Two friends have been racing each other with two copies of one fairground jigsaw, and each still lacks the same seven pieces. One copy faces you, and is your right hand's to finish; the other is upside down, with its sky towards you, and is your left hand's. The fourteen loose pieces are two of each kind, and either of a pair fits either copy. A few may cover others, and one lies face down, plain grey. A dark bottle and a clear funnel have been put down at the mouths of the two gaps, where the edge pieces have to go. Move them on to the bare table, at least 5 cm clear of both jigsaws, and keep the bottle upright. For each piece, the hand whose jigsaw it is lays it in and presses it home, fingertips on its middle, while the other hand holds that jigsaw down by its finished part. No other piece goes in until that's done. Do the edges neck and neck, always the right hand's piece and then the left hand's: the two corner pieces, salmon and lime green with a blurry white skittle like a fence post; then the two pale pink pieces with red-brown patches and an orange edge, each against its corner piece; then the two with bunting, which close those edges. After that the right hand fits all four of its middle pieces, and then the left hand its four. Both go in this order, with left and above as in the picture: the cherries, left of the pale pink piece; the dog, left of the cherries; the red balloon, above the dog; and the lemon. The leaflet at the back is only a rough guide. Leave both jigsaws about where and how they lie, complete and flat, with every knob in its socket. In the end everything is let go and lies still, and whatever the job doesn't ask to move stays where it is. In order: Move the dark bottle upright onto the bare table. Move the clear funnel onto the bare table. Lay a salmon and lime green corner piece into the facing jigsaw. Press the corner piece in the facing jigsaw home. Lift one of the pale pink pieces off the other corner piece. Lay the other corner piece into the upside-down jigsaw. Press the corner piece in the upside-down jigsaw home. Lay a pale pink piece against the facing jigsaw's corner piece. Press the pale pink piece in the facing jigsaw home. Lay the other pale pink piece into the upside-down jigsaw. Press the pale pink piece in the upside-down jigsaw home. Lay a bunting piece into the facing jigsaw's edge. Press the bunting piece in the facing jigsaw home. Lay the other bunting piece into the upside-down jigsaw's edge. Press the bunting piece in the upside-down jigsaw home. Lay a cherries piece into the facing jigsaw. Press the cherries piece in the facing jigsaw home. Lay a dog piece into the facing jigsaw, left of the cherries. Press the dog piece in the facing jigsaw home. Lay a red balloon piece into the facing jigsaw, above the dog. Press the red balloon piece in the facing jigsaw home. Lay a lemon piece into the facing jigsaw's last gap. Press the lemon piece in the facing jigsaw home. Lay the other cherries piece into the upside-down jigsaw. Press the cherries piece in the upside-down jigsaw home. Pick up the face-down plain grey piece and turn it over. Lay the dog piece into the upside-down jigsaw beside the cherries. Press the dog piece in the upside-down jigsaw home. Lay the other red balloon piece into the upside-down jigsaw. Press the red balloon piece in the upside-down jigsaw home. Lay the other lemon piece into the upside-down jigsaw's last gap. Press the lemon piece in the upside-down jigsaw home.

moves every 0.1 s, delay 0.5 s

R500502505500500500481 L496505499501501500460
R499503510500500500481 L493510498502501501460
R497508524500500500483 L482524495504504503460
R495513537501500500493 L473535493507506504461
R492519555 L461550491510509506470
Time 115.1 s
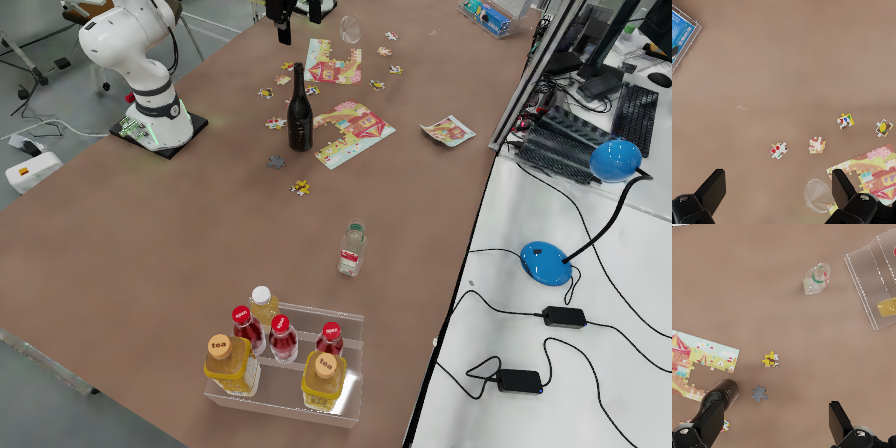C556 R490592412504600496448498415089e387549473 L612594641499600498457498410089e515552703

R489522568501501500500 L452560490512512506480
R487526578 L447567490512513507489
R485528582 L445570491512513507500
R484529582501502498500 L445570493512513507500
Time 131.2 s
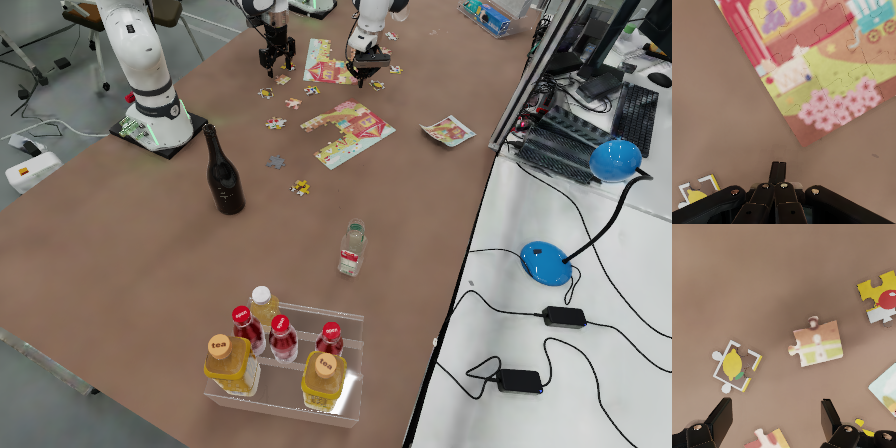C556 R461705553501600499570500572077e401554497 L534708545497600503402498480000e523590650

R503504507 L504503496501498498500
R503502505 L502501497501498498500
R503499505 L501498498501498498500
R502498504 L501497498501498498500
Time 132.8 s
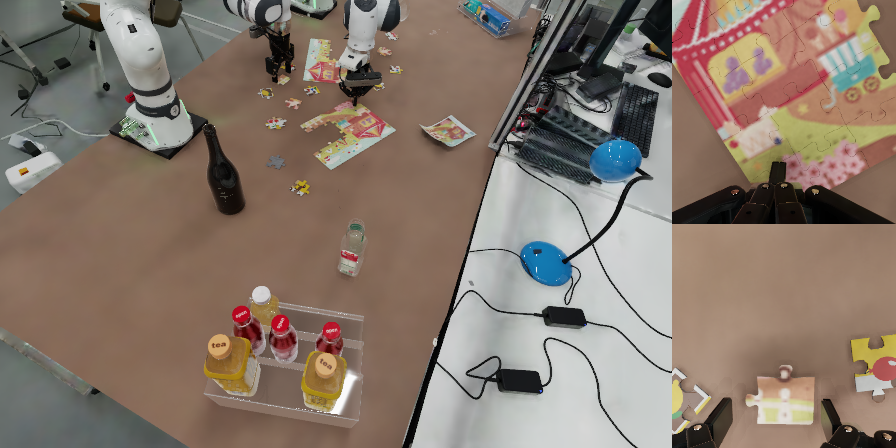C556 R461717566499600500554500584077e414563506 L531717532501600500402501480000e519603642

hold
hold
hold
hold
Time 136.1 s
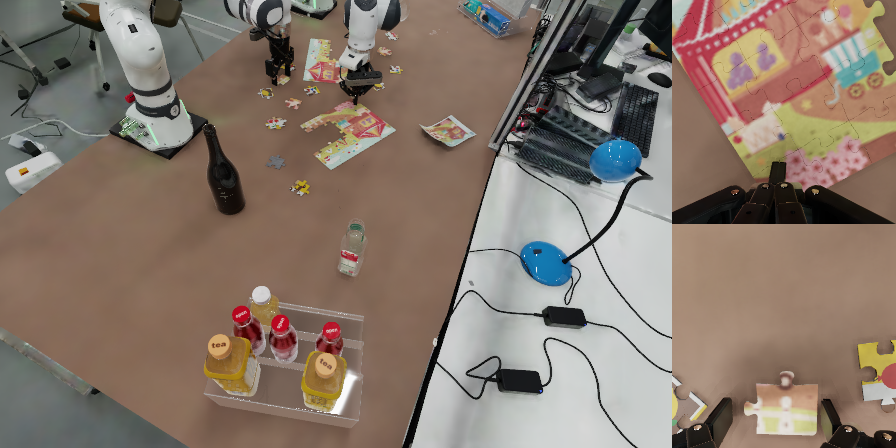C556 R460721566499600498554502584077e416565508 L531716533502600501402502480000e519603642

R503508503
R503508504
R503508503
R502509503
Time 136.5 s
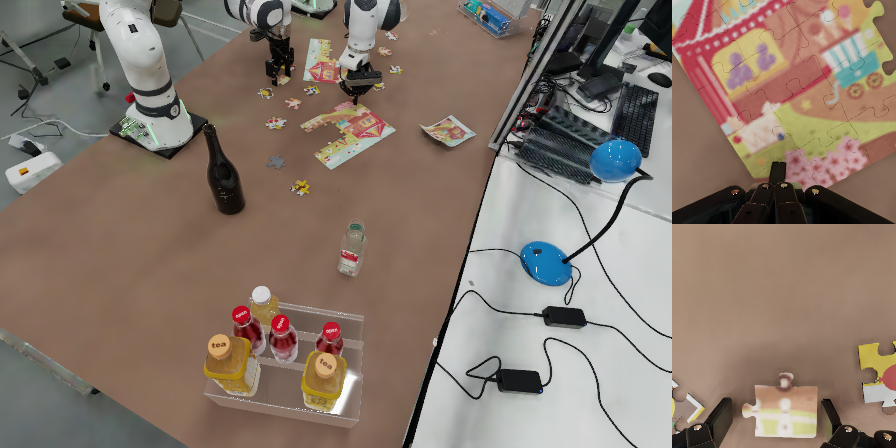C556 R460721566499600498554502584077e417565508 L531716533502600501402502480000e519603642

R502509503
R500500500500500500500
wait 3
R500499501
R501498501
R501498502501499500500
R501497502
R501498502
R500498501
hold
hold
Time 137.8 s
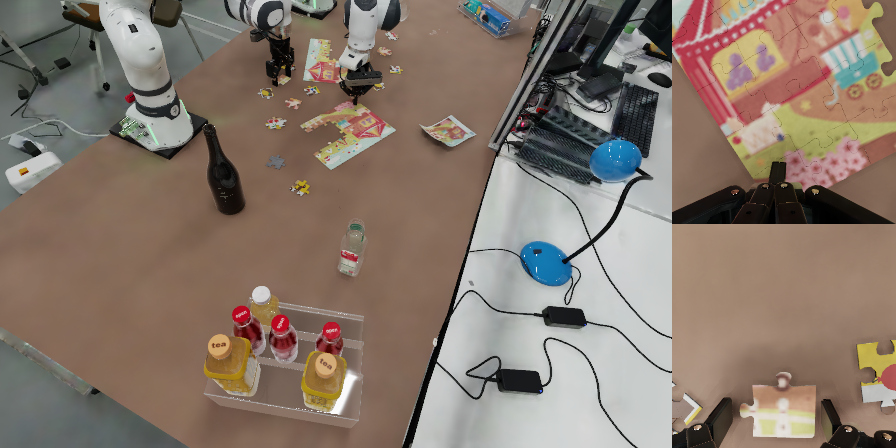C556 R461722566499600498554502584077e417565508 L531716533502600501402502480000e519603642

hold
hold
hold
hold
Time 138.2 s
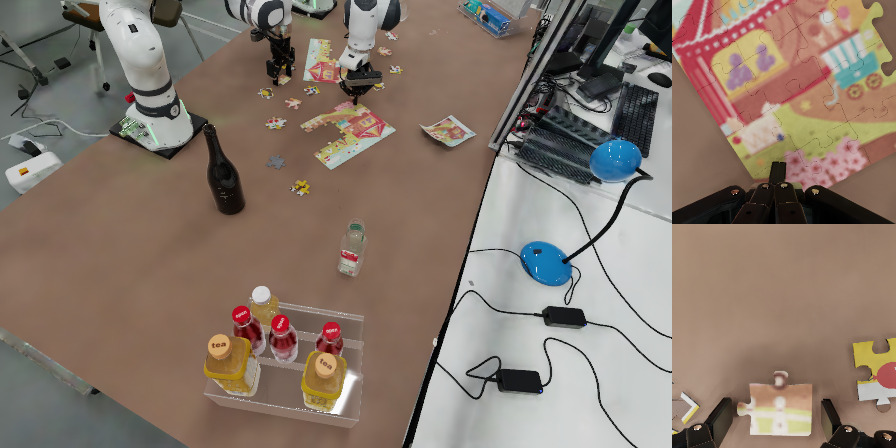C556 R461721566499600499554502584077e417565508 L531716533502600501402502480000e519603642

hold
R500499499500500500495
R500499499500501500495
R499500499500501500495
hold
R499500499500501500496
hold
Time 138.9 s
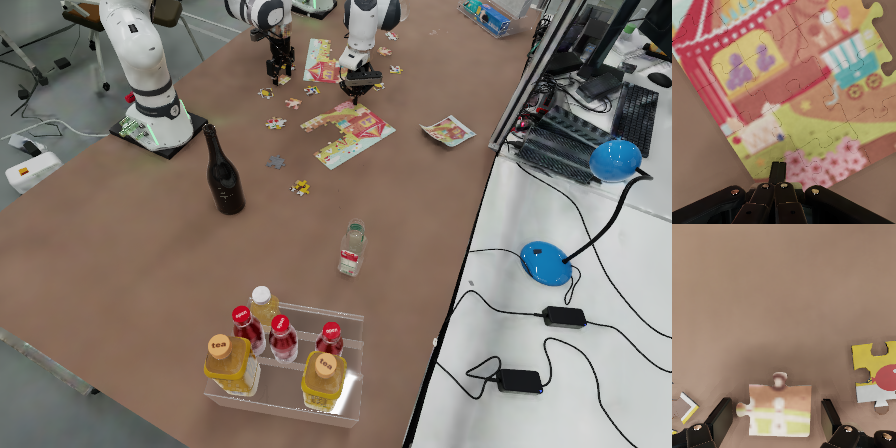C556 R461721567499600499553501585077e417565508 L531716533502600501402502480000e519603642

hold
hold
R499500499500501500494
R499500500500501500494
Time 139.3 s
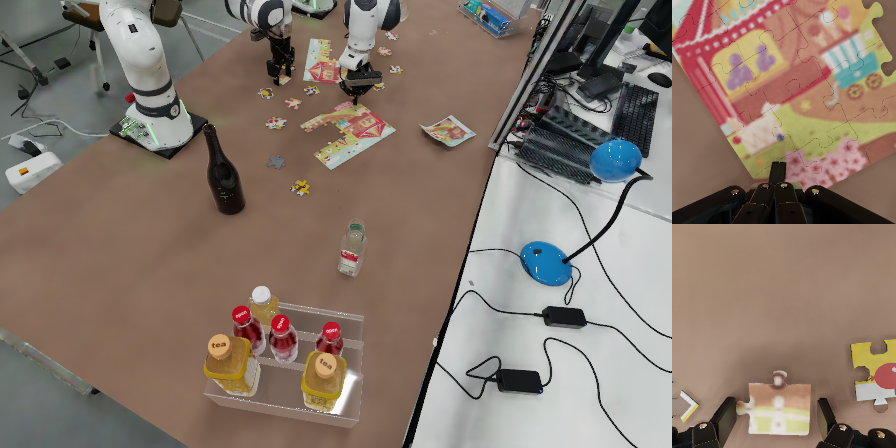C556 R461721567499600499553501585072e417565508 L531716533502600501402502480000e519603642

R499500500500501500488
R499498500500500500493
R498499500500500500494
R499499500500500500494
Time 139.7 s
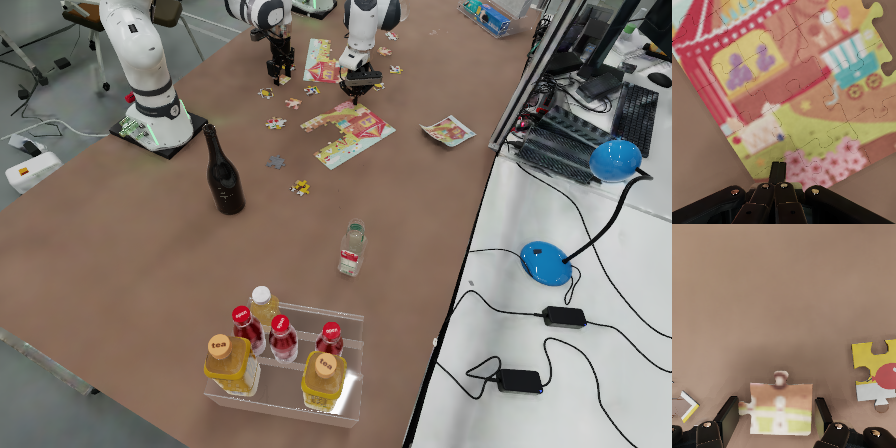C556 R461721567499600499553501585067e417565508 L531716533502600501402502480000e519603642

hold
hold
hold
hold
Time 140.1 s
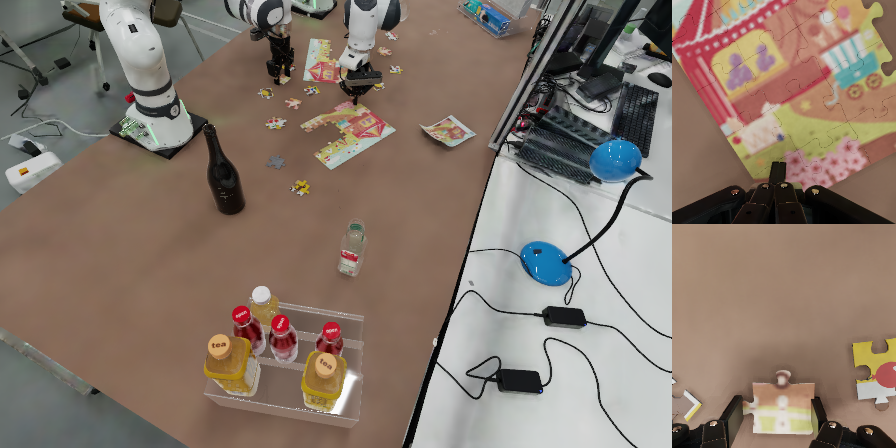C556 R461720566500600499553501585061e416565508 L531716533502600501402502480000e519603642

R499498501500500500460 L499502500
R499496501 L499505500
R500491500500502500490 L499505500
R500486500500504500490 L500505500
R501481496500513500490 L500504499
R501477493500521500490 L500504499
R503477484500532500490 L500503499
R505477475500540500490 L501503499
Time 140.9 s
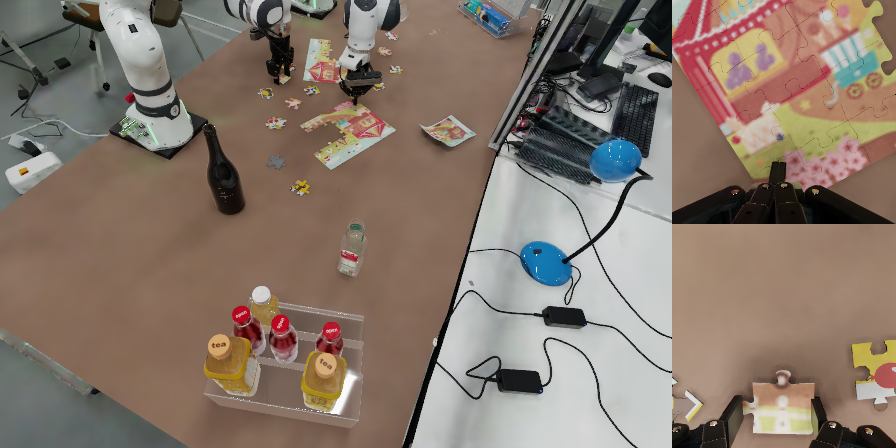C556 R461720566500600499553501585061e416564508 L531717533502600501402502480000e519603642

R508482467499545499490 L501503499
R510486461499547499490 L501504499
R510491459499548499490 L501504499
R510493460500549499490 L501504499
